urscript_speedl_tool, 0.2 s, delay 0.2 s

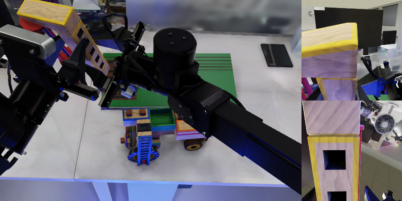R -103 363 361, -90 8 43, -38 36 -85, 48. L -116 309 332, 37 -17 91, 93 0 -38, 32. Camera 701, 4 82 57, 100 -4 0

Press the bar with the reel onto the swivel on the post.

speedl(in_tool([0.014, 0.007, -0.070, 0.02, 0.01, -0.04]), a=5) # right
rq_move(111) # right
speedl(in_tool([-0.005, 0.003, 0.002, 0.00, 0.00, 0.00]), a=5) # left
rq_move(255) # left
